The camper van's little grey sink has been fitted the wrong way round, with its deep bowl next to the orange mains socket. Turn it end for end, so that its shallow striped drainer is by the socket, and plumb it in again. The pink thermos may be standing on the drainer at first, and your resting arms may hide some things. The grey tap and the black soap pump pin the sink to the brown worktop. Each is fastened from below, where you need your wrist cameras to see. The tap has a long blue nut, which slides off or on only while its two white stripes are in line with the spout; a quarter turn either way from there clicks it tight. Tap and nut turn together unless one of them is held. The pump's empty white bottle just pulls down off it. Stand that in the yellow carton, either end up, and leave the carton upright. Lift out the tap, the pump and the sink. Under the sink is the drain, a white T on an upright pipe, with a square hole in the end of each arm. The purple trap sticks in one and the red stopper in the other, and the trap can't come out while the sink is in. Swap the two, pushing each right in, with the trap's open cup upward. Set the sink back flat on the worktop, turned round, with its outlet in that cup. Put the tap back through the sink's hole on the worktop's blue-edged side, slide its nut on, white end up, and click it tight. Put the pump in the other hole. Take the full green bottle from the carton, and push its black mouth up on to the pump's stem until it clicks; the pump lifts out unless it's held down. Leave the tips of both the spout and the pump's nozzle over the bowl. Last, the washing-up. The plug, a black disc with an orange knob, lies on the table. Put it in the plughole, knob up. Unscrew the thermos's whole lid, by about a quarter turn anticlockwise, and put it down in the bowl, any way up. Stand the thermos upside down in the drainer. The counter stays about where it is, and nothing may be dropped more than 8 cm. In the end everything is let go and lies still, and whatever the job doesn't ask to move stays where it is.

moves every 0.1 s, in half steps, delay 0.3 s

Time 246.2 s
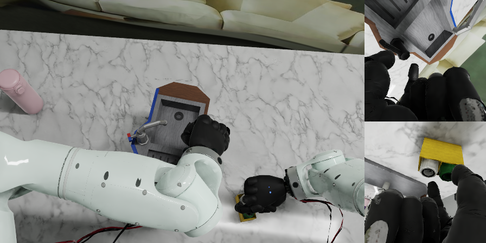C570 R545760287490587451598500480037e587648263 L510703311501600498521502598036e426644285

L497492508
L498496504
hold
hold
hold
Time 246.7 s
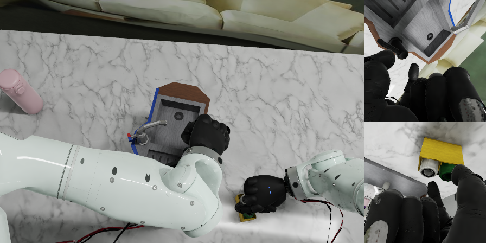C570 R545760287490587451598500480037e587648263 L510702312500600500521500598036e428633283

R500508496
R499514492500502500500
R499516492
R497514492
R498514494502504500500
R498512494
R497512492
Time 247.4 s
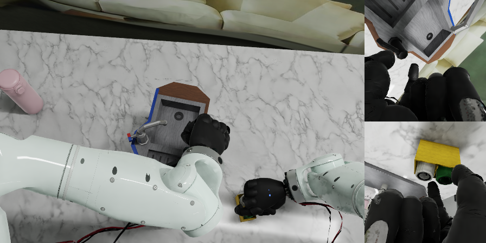C570 R545762285490586451598500479037e588650263 L510702312500600500521500598036e428632283

R498510494
R500504498500500500462
R502502500500500500462
R502502500500500500466
R502504500500500498467
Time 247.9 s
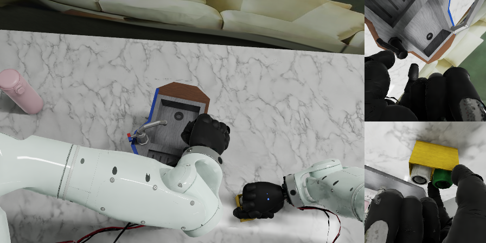C570 R545764284489587452597500478037e588651263 L510702312500600500521500598036e428632283

R502504500500500498468
R502504500500500498468
R502504500
R502504500
R502504502
R502504502
R504504500
R504504500
R502504500
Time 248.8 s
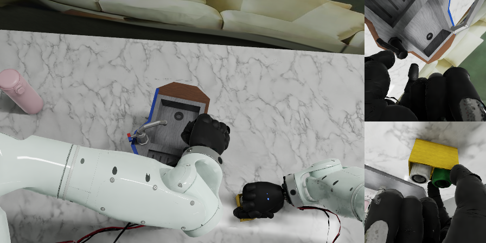C570 R545764284488586451597500478034e588651263 L510702312500600500521500598036e428632283

R502504500
R504504500
R504502502502500500514
R502500502502500500509
R502496502500502498509
R500490502
R500490504
R500496504
hold
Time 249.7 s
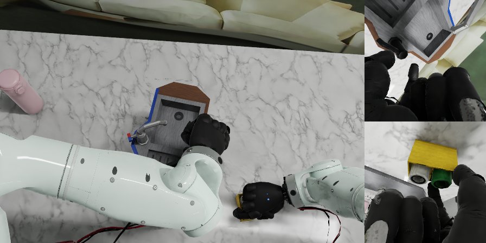C570 R545764284489586451597500477039e588651262 L510702312500600500521500598036e428632283

hold
R500496502
R500496502
R500496502500500500460
R502498502500500500460
R500498502502500500477
R500498502502500500477
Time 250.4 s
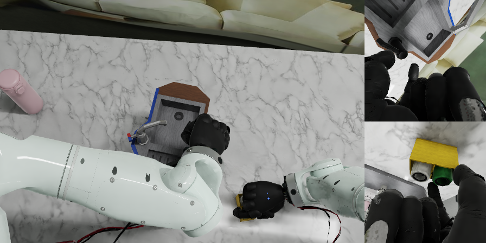C570 R545763284489586451597500477026e588650262 L510702312500600500521500598036e428632283

R500498502500500500477
hold
hold
hold
hold
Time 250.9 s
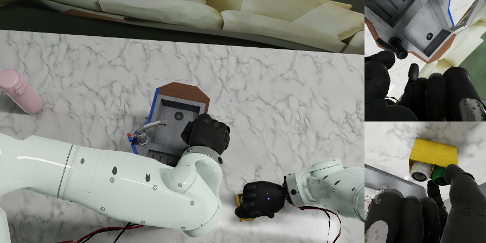C570 R545763284489586451597499477026e589649262 L510702312500600500521500598036e428632283

R500484502
R500470502
R500450504
R500440502
R500432502
R500430502
R500456502
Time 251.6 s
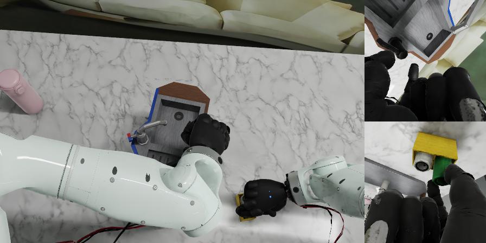C570 R545755284489586451597499477026e590643260 L510702312500600500521500598036e428632283

R500484502
hold
hold
hold
R497478536498514502490
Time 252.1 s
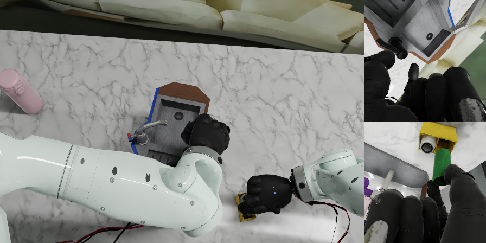C570 R545746284489586451597500477026e591635257 L510702312500600500521500598036e428632283

R492456571496528504490
R490442595500534502490
R489438593498534502490
R491434589498532502490
R491434587498532502490
R487428585500532502490
R484426581500532500490
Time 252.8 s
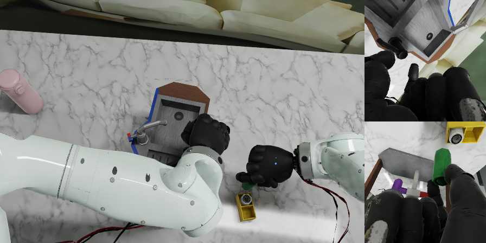C570 R543733304472584453587500450026e591631256 L510702312500600500521500598036e428632283

R478422576500532500490
R471420570500530500490
R461420567500530498490
R455422566500530496490
R445428561502530496490
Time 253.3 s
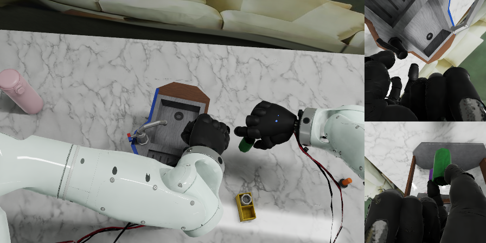C570 R538715324458582462567500426026e587622254 L510702312500600500521500598036e428632283

R438432559502532494490
R436452549502528494490
R435466543502522494490
R441480535500520494490
R442490533502518494490
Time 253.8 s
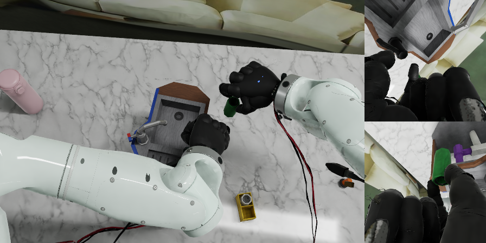C570 R526698340452584476542498409026e577612255 L510702312500600500521500598036e428632283

R448502528504514496490
R455510520502512496490
R465512515500510496490
R471508512500508498490
R483506507
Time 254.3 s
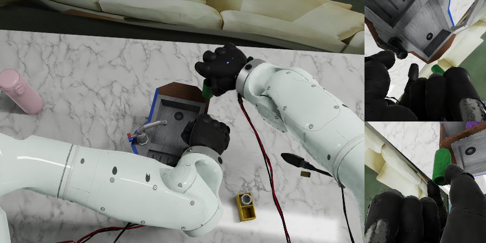C570 R513697348452586484526497404026e567609258 L510702312500600500521500598036e428632283

R492512503
R496516502
R496518500
R498516500
R498516502
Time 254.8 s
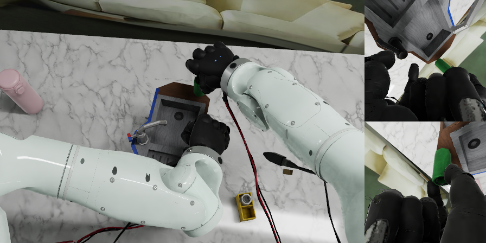C570 R510699350452587486523496403026e564610260 L510702312500600500521500598036e428632283

R498518502
R498514502
R500508500
hold
hold
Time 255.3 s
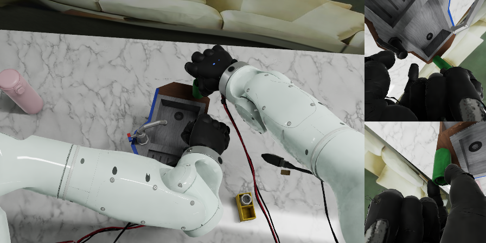C570 R509702350452587485523496403026e563611262 L510702312500600500521500598036e428632283

hold
R498504500
R496506500
R498506500500500498514
R498506500
R498506498500500500496
R500502500500500500489
hold
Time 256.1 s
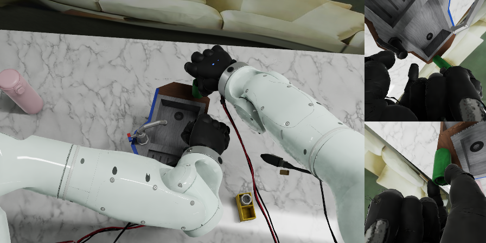C570 R509703350453587486523496403033e563612262 L510702312500600500521500598036e428632283

hold
hold
hold
R500500498500500500522
R500500498500500500522
R500500500500500500511
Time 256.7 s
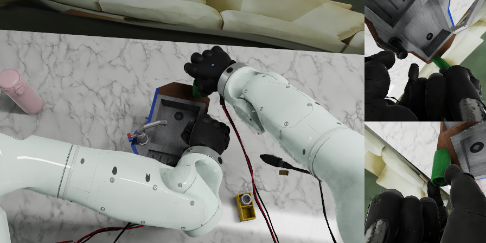C570 R509703350453587486523497403027e563612262 L510702312500600500521500598036e428632283

hold
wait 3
R512482503500500504500
R527464506499500508500
R533474509498504522500
R529496510497506532500
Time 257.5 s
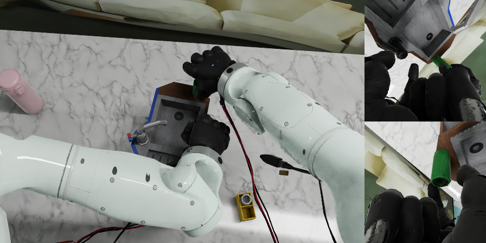C570 R510703350452587485523496403044e565613262 L510702312500600500521500598036e428632283

R526520504493506537500
R522522502493504539500
R516522503493504539500
R514522503493504539500
R512522501495504539500
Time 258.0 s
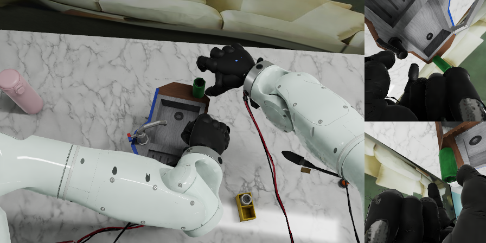C570 R516701351431570484521499402044e574619262 L510702312500600500521500598036e428632283

R512524503495504539500
R508526501493504539500
R508526501493504539500
R506524500493504537500
R504522500494504531500
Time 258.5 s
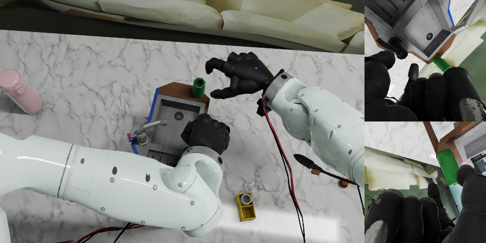C570 R519706352411542483519501402044e582633264 L510702312500600500521500598036e428632283

R502518500496502524500
R500516500496502522500
R498516500496504522500
R496518498496502522500
R496514498497500516500
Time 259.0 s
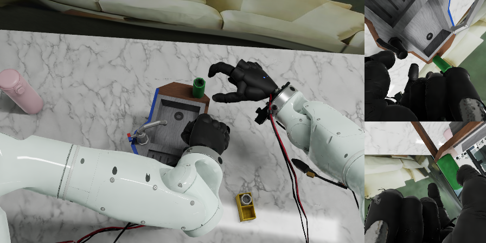C570 R520710351403516484517501401044e583646265 L510702312500600500521500598036e428632283

R498508500499502508500e506524496
Re508512495
hold
hold
hold
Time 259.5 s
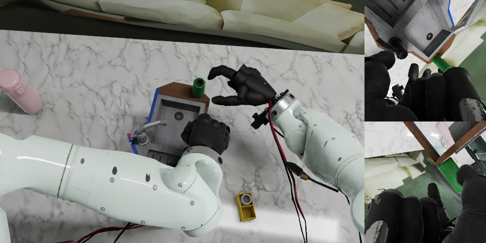C570 R519713351401505485515501401044e583654266 L510702312500600500521500598036e428632283

R494502500498498504500e500510500
R482506499497498514500e500538498
R478512500496500524500e501566492
R484520497494502529500e501582486
R500520500494504529500e501578482
R508516501496504520500e501554484
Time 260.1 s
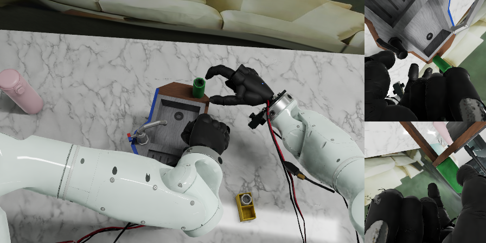C570 R516713351401496483516500401044e584659265 L510702312500600500521500598036e428632283

R508508503499504508500e501524492
R504500504
R502496502
hold
hold
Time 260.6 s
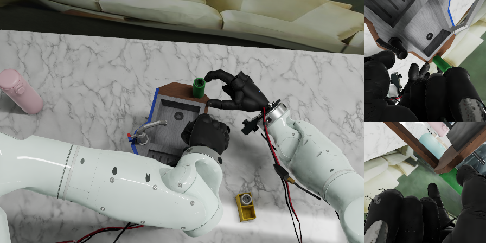C570 R516717351403483486514500401044e584671262 L510702312500600500521500598036e428632283

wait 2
R490492501500498500500
R480488502500494500500
R476488500500494500500
R480488500502496502500
R490492501e502512494
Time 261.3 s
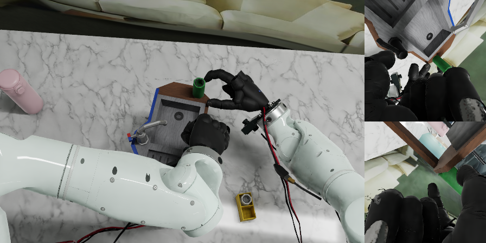C570 R515716351403483485516499401044e584671262 L510702312500600500521500598036e428632283

R488496499e503514492
R490500499
R486500495
R484498495
R490498499
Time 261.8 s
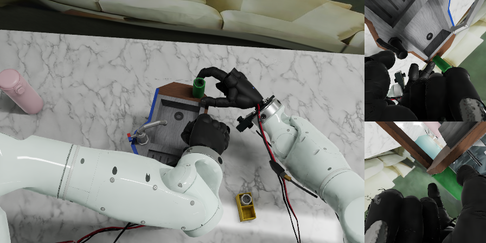C570 R511714351403482483517500402044e583672262 L510702312500600500521500598036e428632283

R496498500500498500460
R498498500500498500460e504508494
R498500500500500498476e506508494
R502500500500502500476
R500500498500500502476
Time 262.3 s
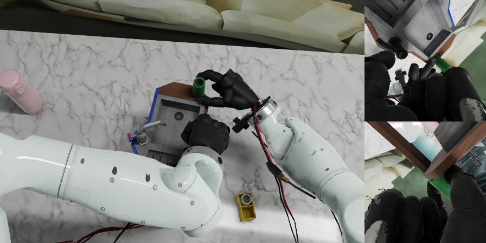C570 R509714350403483481519500402026e583672262 L510702312500600500521500598036e428632283

hold
hold
hold
hold
hold
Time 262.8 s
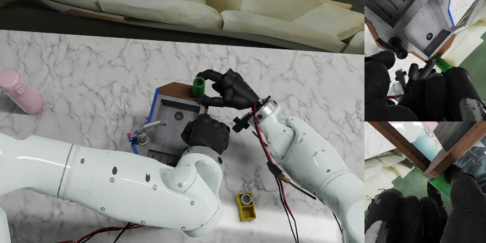C570 R509714350403482482518500402026e586672260 L510702312500600500521500598036e428632283

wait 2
R509484491500502500490
R521466484498504500490
R540464471500508502490
R549474456502510504490
R548488452500510504490
R542504449500512502490
R538520445500514502490
R532532445498512504490
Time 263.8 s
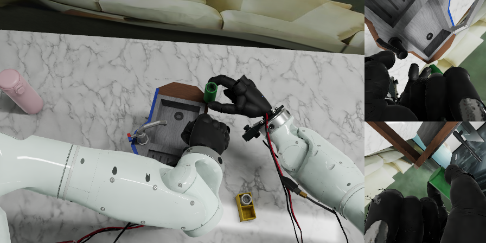C570 R518708342403480489511501401026e595669253 L510702312500600500521500598036e428632283

R524544448498512502490e521522458
R518554450498512502490e515528465
R516554453498512504490
R511550461498510502490
R505548465498508500490
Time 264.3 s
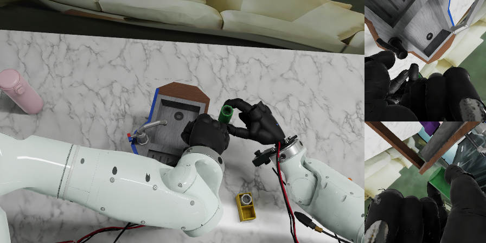C570 R526716330402478500500502400026e602671243 L510702312500600500521500598036e428632283

R503548466500508500490
R501548466500508500490
R495548466498508498490
R489546467498510496490
R483542465498510498490
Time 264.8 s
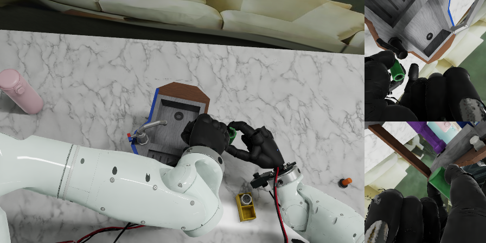C570 R527727321403477508492503400026e602677239 L510702312500600500521500598036e428632283

R483542465498508498490
R474532470498506496490
R464522477498506494490
R456512479498506494490
R458512481498504496490
